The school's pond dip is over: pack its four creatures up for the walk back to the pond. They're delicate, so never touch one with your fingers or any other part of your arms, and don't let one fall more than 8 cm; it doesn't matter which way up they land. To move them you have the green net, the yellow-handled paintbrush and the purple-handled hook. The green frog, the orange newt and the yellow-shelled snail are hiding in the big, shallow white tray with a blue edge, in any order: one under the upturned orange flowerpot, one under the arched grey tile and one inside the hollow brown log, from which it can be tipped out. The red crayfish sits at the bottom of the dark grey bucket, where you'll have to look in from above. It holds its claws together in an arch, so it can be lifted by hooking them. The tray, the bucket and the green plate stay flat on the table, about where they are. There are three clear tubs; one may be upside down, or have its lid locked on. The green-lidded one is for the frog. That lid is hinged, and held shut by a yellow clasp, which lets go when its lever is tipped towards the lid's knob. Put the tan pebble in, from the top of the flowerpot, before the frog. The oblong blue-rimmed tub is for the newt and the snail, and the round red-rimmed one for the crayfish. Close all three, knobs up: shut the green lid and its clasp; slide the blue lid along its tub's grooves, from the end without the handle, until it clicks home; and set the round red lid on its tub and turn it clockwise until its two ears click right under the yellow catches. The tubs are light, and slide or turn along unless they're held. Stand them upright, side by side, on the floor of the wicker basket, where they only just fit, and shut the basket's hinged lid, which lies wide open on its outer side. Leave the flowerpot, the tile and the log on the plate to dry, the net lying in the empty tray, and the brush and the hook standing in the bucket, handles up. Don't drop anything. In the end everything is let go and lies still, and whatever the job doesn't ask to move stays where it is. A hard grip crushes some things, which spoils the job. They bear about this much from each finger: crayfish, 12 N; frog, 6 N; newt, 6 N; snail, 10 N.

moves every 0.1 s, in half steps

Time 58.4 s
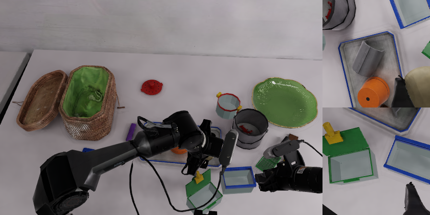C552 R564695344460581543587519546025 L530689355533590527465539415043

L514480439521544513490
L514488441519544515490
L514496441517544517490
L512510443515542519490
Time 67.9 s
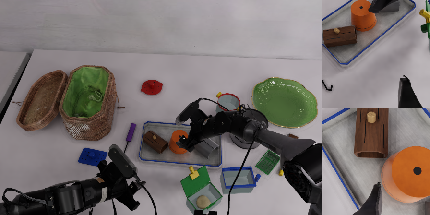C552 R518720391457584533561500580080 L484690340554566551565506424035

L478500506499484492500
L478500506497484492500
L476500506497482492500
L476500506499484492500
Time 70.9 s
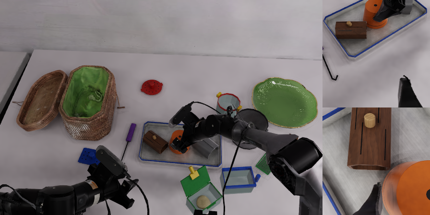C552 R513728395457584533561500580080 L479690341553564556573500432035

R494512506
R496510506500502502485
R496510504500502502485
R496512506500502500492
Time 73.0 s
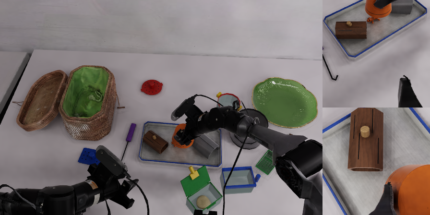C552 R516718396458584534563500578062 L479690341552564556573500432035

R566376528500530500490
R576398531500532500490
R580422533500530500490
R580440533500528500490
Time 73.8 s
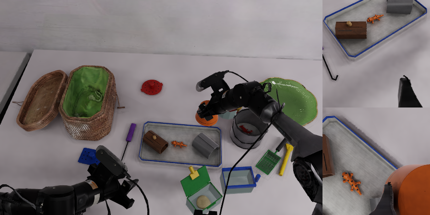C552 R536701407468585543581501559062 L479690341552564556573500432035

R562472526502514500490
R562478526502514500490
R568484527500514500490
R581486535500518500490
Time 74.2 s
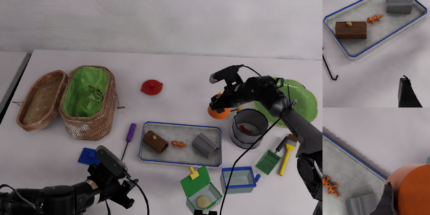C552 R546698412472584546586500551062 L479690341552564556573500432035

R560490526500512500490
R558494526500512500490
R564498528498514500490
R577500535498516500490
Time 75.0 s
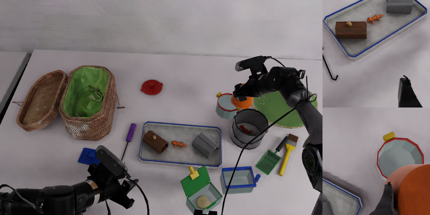C552 R567698422480584550593500537062 L479690341552564556573500432035

R558498524498512500490
R558498524498512500490
R562498526498514502490
R576496533498516502490
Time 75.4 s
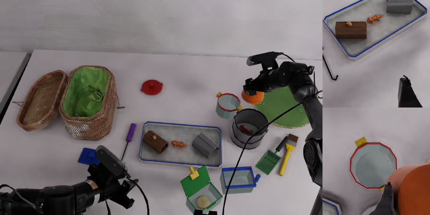C552 R577698428484584552595500530062 L479690341552564556573500432035

R560496524498512500490
R560498524498512500490
R564498526498514502490
R578498533498518502490
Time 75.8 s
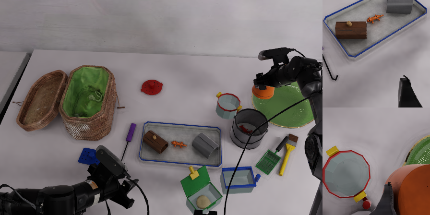C552 R587698433488584553597500523062 L479690341552564556573500432035

R562498522498514500490
R562500522498514500490
R566502526498516500490
R580502533498520500490
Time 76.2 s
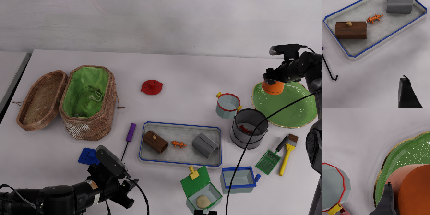C552 R597698439492584554599500515062 L479690341552564556573500432035

R564502520498516500490
R563512518498518500490
R566518524498520500490
R576524531498522500490
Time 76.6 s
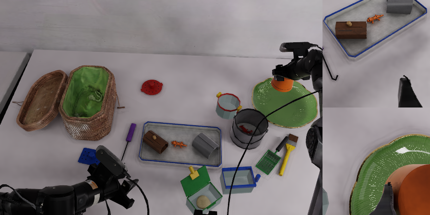C552 R607701444497584554600500506062 L479690341552564556573500432035

R559518518498518500490
R553532514498518500490
R551542517500522500490
R556552524502526500490
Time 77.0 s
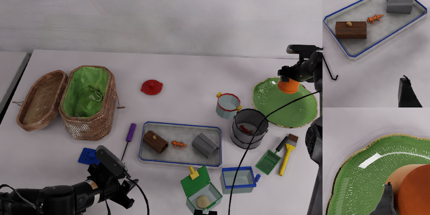C552 R615708447502585553600500495062 L479690341552564556573500432035

R556564524502526500490
R552570520502524500490
R541562517504518500490
R529564510502512500490
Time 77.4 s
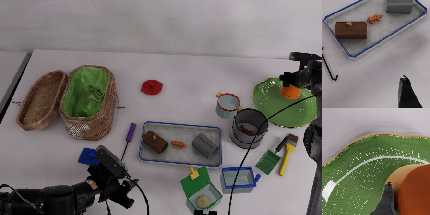C552 R622720450508585553599501484062 L479690341552564556573500432035

R518572505502508500490
R514554503
R510536501
R510512501502502498514
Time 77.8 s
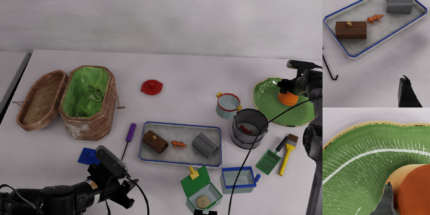C552 R622728451509585553598501482062 L479690341552564556573500432035

R508502499502502498510
R508502497500502498508
R508502497
R506498498
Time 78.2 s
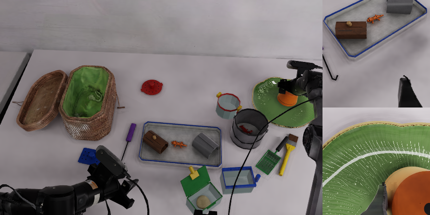C552 R623729451509584553598500482071 L479690341552564556573500432035

R506498498
R500466478
R493434456
R472406444500488500500
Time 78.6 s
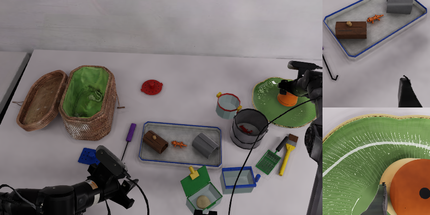C552 R622725447510585552598500482071 L479690341552564556573500432035

R456386443500474500500
R438408446498468498500
R424436449496468500500
R418460450494470500500
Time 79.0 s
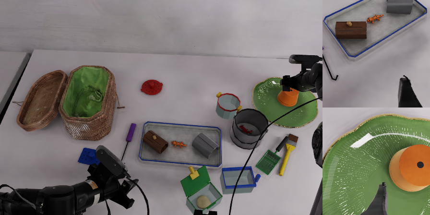C552 R615710439504585553600498496071 L479690341552564556573500432035

R435476464496478502500
R433482463498478502500
R427486459498478502500
R419484454500476502500
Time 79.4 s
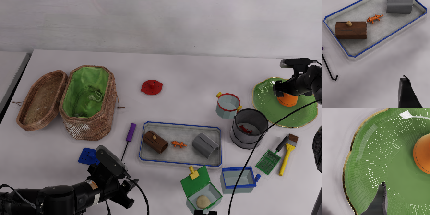C552 R605709431497586550600499508071 L479690341552564556573500432035

R413484454502476500500
R411484454502478500500
R413488454502478500500
R438488468502484502500
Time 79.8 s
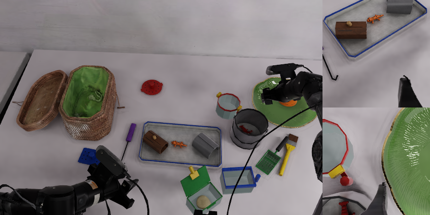C552 R593708424492587549598498519071 L479690341552564556573500432035

R440490468502484502500
R433490463502484502500
R423492455500482502500
R438490468502486502500
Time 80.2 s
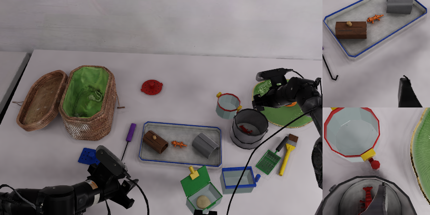C552 R583708417488587547596499527071 L479690341552564556573500432035

R438490466502484502500
R433490461502484502500
R423492453500480502500
R440492466500486502500
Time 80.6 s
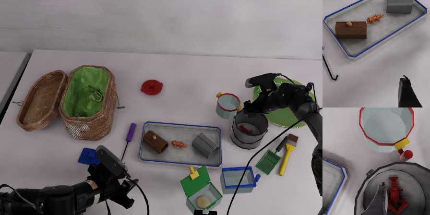C552 R574708411484588546594499535071 L479690341552564556573500432035

R440492466502486502500
R433494461502484502500
R425494453500480502500
R442494466500486502500
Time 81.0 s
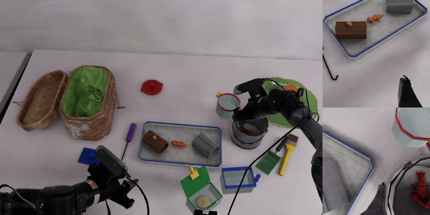C552 R564708405480588544590499544071 L479690341552564556573500432035

R443498464500486502500
R437502458500484502500
R424506451500480500500
R444502466500484500500
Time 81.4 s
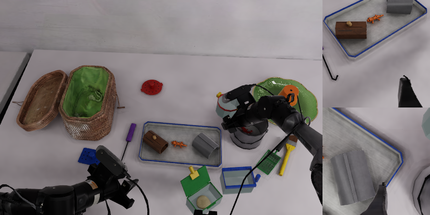C552 R554709398476588541586500552071 L479690341552564556573500432035

R448514468500484502500
R447528466500480502500
R443536462500478500500
R450526469500482502500
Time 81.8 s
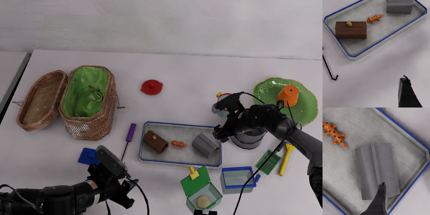C552 R547714393473589538580499560071 L479690341552564556573500432035

R460528477500484502500
R471534482498486502500
R475538486498488500500
R477538486498488500500
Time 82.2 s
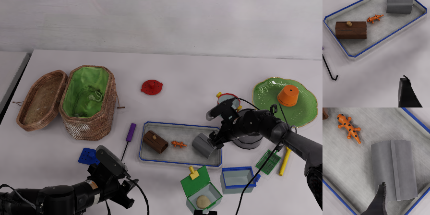C552 R543718391470588536576499565071 L479690341552564556573500432035

R479532487498490500500
R483526489498492502500
R483524489498494502500
R485524489498494500500
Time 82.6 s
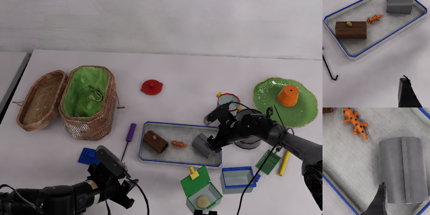C552 R542721390469588535574499568071 L479690341552564556573500432035

R485524489496494500500
R485522491496492500500
R487518491496494500500
R489512493
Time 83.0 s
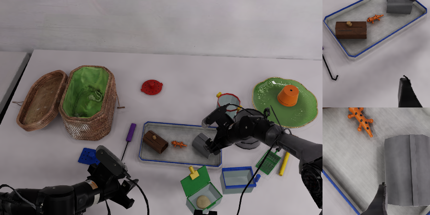C552 R541724389468589533572500570071 L479690341552564556573500432035

R491508493
R494508494
R494506494
R494506494
R494506494
R496504496
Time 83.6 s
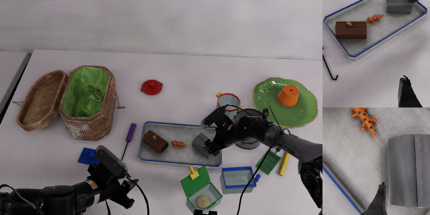C552 R540724388468589532571500570071 L479690341552564556573500432035

hold
hold
hold
R496518506
R493532513502500502500
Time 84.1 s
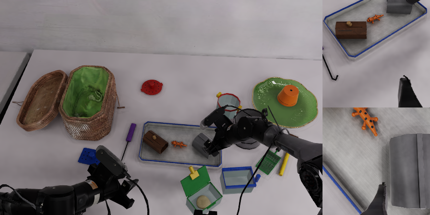C552 R539726389468589532571501570071 L479690341552564556573500432035

R489538517
R493526513
R493520511
R493516511
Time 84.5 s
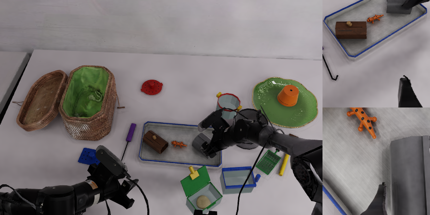C552 R538731390467589533571501570071 L479690341552564556573500432035

R493516511
R493514511
R493510513
R491510513
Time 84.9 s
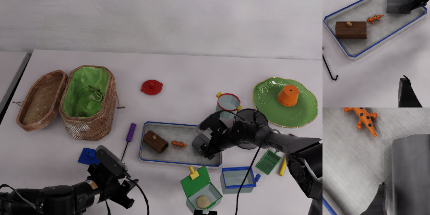C552 R537735391467589532571501570071 L479690341552564556573500432035

R493504513
R493500513
R493498511
R495496510
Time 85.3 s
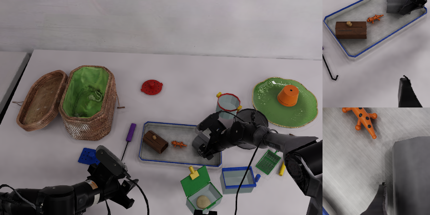C552 R537736391467589532571501570071 L479690341552564556573500432035

R495494508
R497494508504502502492
R497492508504502502492
R497492508504502500495
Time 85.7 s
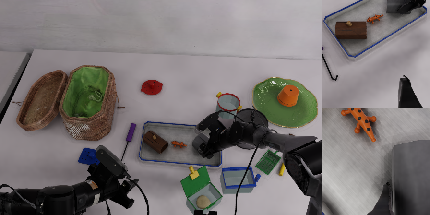C552 R536736392467589533571501570064 L479690341552564556573500432035

R498494504
R498496504
R500498502
R500498502500500500460
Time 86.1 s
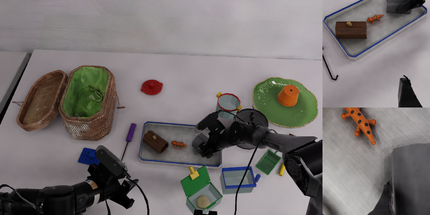C552 R536736392467588533572500569060 L479690341552564556573500432035

R500498502500498500460
R502498500500498500460
R502500500500500500460
R502500498500500500460
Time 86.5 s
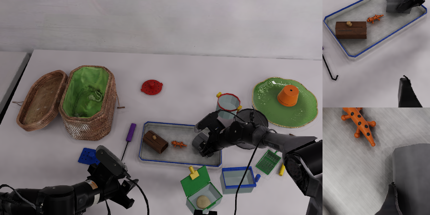C552 R536736393467588534572500570056 L479690341552564556573500432035

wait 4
R500470496
R502438496
R510406503498506500490
R517386513500510500490
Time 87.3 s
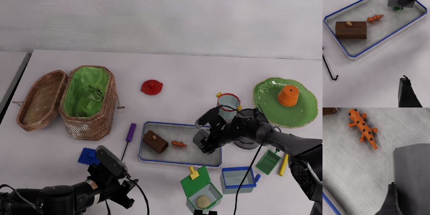C552 R536727392467589533572500569056 L479690341552564556573500432035

R534378524500520500490
R552376530500528500490
R565402540500532500490
R573430545500530500490
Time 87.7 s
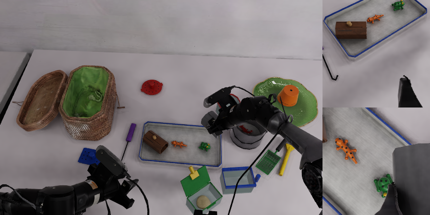C552 R543709398472588538581501559056 L479690341552564556573500432035

R575452547500528500490
R576466549500526500490
R578478553500526500490
R578488555498524498490
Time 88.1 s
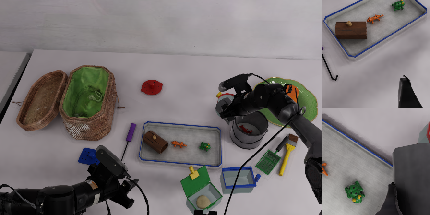C552 R554703406477588542588500548056 L479690341552564556573500432035

R555498536498518498490
R555500536498516498490
R561500542498518500490
R576500553498522500490
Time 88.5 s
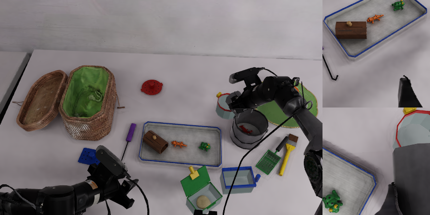C552 R563703413481588544592500540056 L479690341552564556573500432035

R557500538498516500490
R557500536498516500490
R561500542498518500490
R574500551498522500490
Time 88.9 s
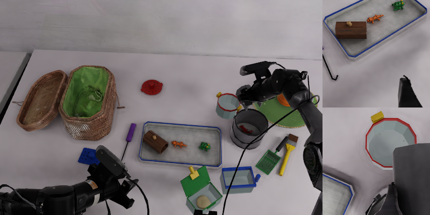C552 R572703420484588545595501531056 L479690341552564556573500432035

R557502536498518500490
R559504536498518498490
R563506542500518498490
R576506551500522500490
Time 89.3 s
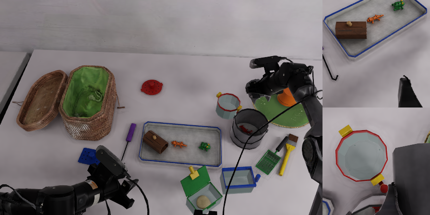C552 R581703427489588546597501522056 L479690341552564556573500432035

R558504534500516500490
R556512534498518500490
R561518538498520500490
R571524547498526500490
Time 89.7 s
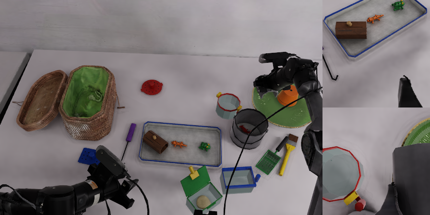C552 R590705434493588547599501513056 L479690341552564556573500432035

R571544543498528500490
R563558540500528500490
R555566536500526500490
R544572533502522500490
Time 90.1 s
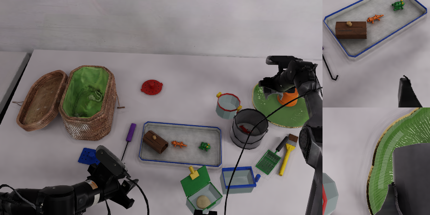C552 R599716439499589545600501499056 L479690341552564556573500432035

R536576528504520498490
R530568522504518498490
R521572515504512498490
R515578511502508500490
